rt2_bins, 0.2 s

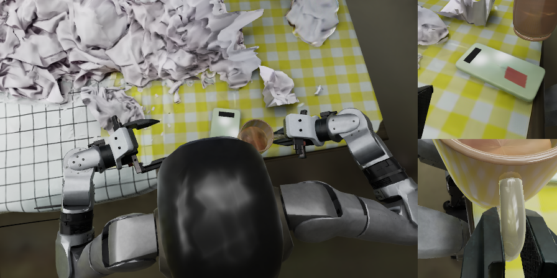R 145 -167 109, 11 73 -68, 98 -18 -3, 10. L 183 92 152, 19 -92 -34, -98 -21 1, 82. Camera 47 11 755, 19 -4 -98, -18 -98 0

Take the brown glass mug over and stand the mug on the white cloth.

0 130 137 128 127 128 134 255 128 123 127 127 126 121 0
